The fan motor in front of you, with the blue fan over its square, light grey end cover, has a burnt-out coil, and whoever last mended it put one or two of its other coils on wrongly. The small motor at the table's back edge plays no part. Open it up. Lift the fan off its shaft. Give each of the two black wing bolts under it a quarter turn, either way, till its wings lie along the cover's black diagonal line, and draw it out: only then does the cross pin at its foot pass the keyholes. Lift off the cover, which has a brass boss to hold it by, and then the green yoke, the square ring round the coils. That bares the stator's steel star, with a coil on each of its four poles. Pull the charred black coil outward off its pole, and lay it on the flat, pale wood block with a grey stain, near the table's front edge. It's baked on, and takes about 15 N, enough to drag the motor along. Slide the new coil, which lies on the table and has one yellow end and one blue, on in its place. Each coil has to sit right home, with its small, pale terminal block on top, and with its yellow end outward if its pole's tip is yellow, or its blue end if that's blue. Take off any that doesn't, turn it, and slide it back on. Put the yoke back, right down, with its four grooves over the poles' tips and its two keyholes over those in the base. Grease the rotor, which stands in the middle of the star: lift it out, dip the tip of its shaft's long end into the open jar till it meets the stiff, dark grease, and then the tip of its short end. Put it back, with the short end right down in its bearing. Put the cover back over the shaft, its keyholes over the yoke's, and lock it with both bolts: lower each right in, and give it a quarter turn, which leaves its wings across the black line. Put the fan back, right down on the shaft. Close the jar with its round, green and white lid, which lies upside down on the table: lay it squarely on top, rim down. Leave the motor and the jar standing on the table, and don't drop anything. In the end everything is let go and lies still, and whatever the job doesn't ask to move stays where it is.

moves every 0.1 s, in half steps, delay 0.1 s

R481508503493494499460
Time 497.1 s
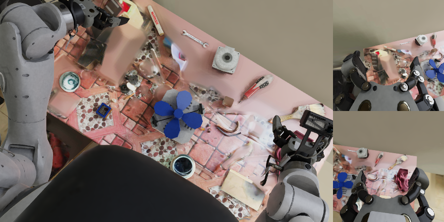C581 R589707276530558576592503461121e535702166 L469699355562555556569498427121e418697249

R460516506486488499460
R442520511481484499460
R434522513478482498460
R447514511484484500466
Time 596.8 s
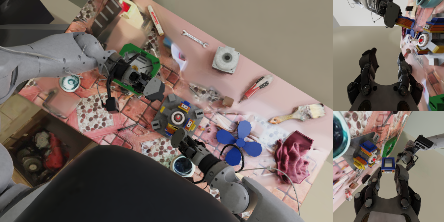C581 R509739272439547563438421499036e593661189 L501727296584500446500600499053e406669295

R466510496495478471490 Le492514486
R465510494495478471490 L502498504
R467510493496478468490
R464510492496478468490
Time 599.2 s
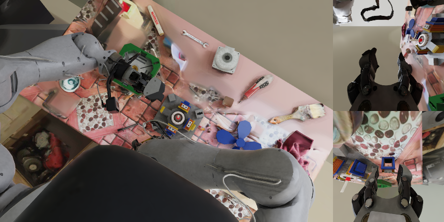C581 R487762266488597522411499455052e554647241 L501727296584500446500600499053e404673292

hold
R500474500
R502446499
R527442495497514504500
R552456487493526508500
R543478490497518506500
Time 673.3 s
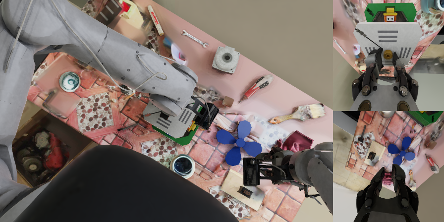C581 R568732249464593502501498600019e597617193 L508740289500600501451501413024e446633311

L530504472e522526490
L522504479
L511512492
L502518499
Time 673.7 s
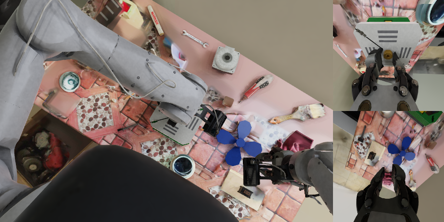C581 R568732249464593502501498600019e597617193 L513741285500600500451500413024e449636309

L498520501
L500518500
L500512500
L500510500
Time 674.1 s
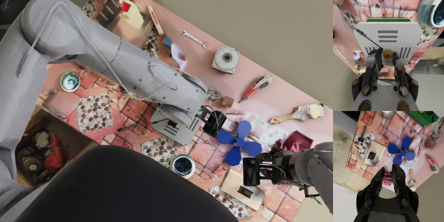C581 R568732249464593502501498600019e597617193 L513744285500600500451500413024e450638309

L500514500
L498516501
L498510501
hold
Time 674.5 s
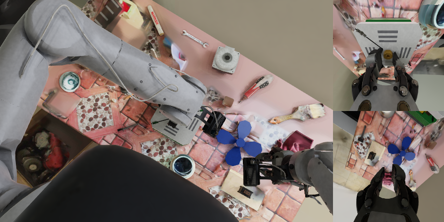C581 R568732249464593502501498600019e597617193 L512746285500600500451500413024e451639308

hold
hold
L500508500
L500516500
L499520498
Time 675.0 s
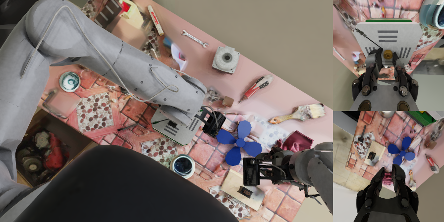C581 R568732249464593502501498600019e597617193 L513748285500600500451501413024e451640308

L499518498
L499516498
L500510500
L500510500
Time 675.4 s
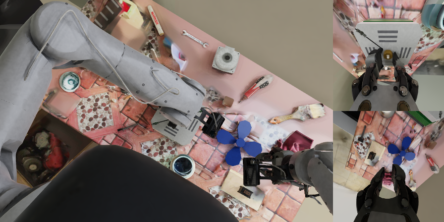C581 R568732249464593502501498600019e597617193 L513751285500600500451500413024e452642307

L500514500
L499516498
L497510499
L500502500
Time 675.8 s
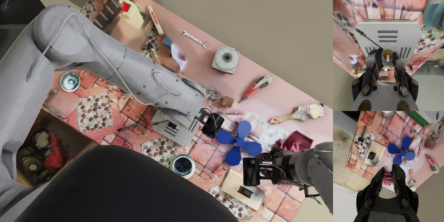C581 R568732249464593502501498600019e597617193 L513753285500600500451500413024e452643307

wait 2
L500500500500500500514
L500500500500500500514
L500500500500500500511
hold
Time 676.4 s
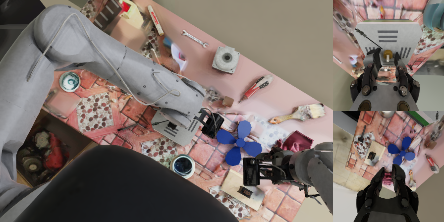C581 R568732249464593502501498600019e597617193 L513753285500600500451500413036e452643307

hold
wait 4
L498474501
L498448501
L487452498499492487490
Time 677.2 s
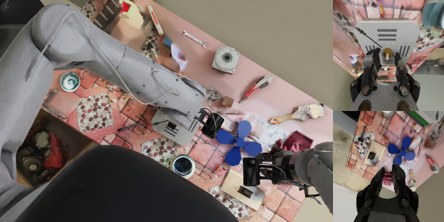C581 R568732249464593502501498600019e597616193 L512748285500600500451500413036e449642308

Re490482519 L474470494499486478490
Re487478523 L453490489497484474493
R504500498 L453498489497482470500
L447506486495480471500e389520506
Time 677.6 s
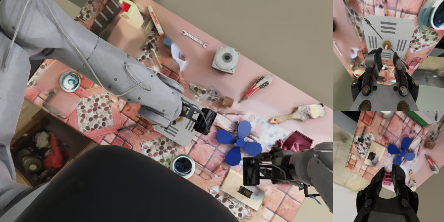C581 R568732250464593502501498600019e596614195 L507744285521598501463509408026e434639311

L445508482495480471500e391524496
R492510486502506508507e501500497 L446506481495480471500
R481520474502510517507e507512485 L446506481495480471500
R472528454502512524505 L445506482495480471500
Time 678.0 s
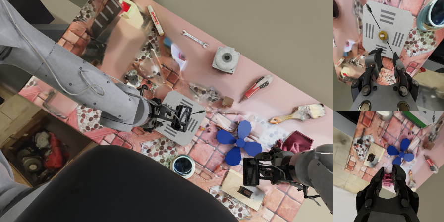C581 R566733248459591504504497600025e597615193 L498745283543590505480515403026e413642310

R465530449506516531500 L443508483495480471500
R463530441507518533500 L446508484495480471500
R463528441506518531500 L445510482495480473500
R463528441504518532500 L446512484495480473500
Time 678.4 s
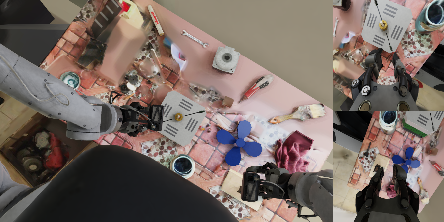C581 R559738239441579515516493599026e600623185 L489745281562578510497515401026e397645304

R462528443505518534500 L448514485495478471500
R466530441504520532500e503554448 L446522489496478472500e450526459
R465530440503518530500e501554452 L445526487496480472500
R466530446506518531500 L450528491496478472500
